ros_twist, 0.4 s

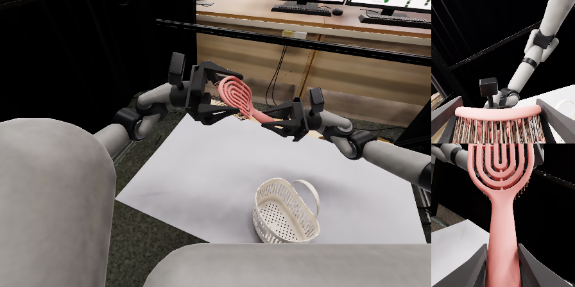R 485 -64 210, -6 100 6, 93 3 37, 29. L 434 22 320, -23 -96 18, -87 12 -48, 71. Base. Camera 62 62 559, 69 0 -72, 0 -100 0

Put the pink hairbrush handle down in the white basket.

right_twist: {linear: {x: 0.005, y: -0.002, z: 0.005}, angular: {x: 0.02, y: 0.01, z: -0.01}}
right_gripper: {position: 0.055}
left_twist: {linear: {x: -0.001, y: 0.000, z: 0.001}, angular: {x: -0.01, y: -0.01, z: 0.00}}
left_gripper: {position: 0.031}
cmd_vel: {linear: {x: 0.000, y: 0.000}, angular: {z: 0.000}}
